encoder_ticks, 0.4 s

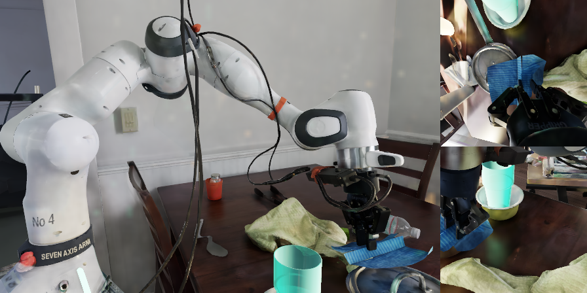R joints 8 51 -53 -101 35 131 -23, 490 -445 122, -14 -20 -97, 53 81 -24, 28. Camera -139 -618 475, 69 69 -20, 70 -71 -4
2138,2627,1439,901,2445,3540,1781,28

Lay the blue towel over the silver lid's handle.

2141,2644,1442,902,2458,3543,1804,0
